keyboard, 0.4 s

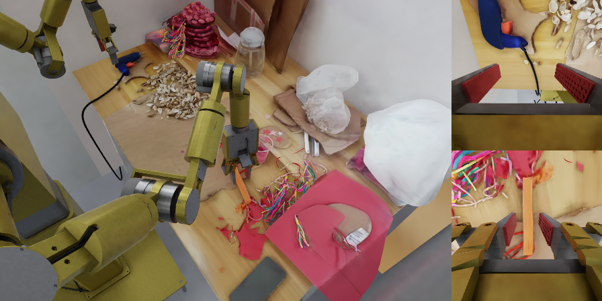R 41 832 515, 4 99 -12, -94 -1 -35, 38. L -429 753 982, -1 100 0, 60 0 -80, 83. Camera 857, 0 81 59, 100 0 0

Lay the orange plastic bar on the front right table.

R> f19 w2 x2
